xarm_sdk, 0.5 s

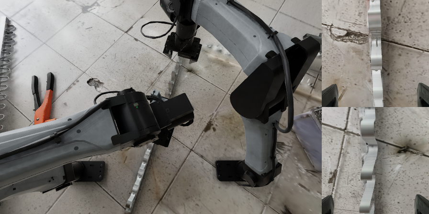R 422 -86 109, 12 -4 -99, -31 -95 0, 77. L 140 19 107, 9 -3 -100, -35 -94 0, 77. Camera 79 -11 547, 30 1 -95, 0 -100 -1
right.set_servo_cartesian([421.7, -86.0, 108.7, -180.0, -7.0, -18.3])
right.set_gripper_position(670)
left.set_servo_cartesian([139.7, 19.1, 106.8, 180.0, -5.4, -20.6])
left.set_gripper_position(669)

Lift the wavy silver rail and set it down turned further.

right.set_servo_cartesian([427.5, -81.1, 77.3, -180.1, -7.0, -18.7])
right.set_gripper_position(679)
left.set_servo_cartesian([138.0, 20.4, 76.5, 179.3, -5.4, -20.0])
left.set_gripper_position(677)
